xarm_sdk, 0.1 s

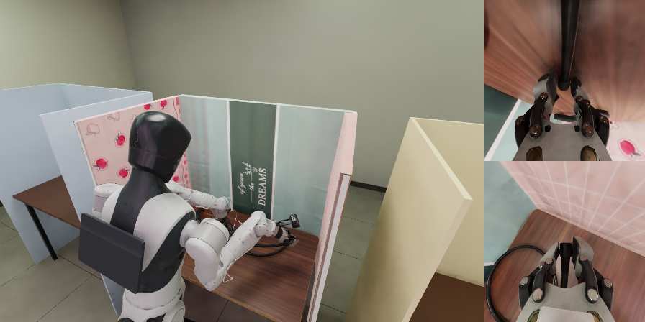R 464 -460 162, 46 -68 -58, -86 -49 -11, 23. L 494 7 15, 17 7 -98, -88 46 -12, 24. Camera -482 -602 1079, 81 39 -44, 43 -90 0
right.set_servo_cartesian([464.5, -460.0, 161.5, -168.7, -54.0, -69.6])
right.set_gripper_position(160)
left.set_servo_cartesian([494.3, 6.8, 14.8, -172.8, 8.0, -116.3])
left.set_gripper_position(168)

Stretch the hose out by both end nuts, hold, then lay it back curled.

right.set_servo_cartesian([463.2, -456.1, 229.7, -160.1, -61.1, -75.9])
right.set_gripper_position(0)
left.set_servo_cartesian([492.9, 6.4, 14.0, -173.0, 7.7, -116.3])
left.set_gripper_position(0)
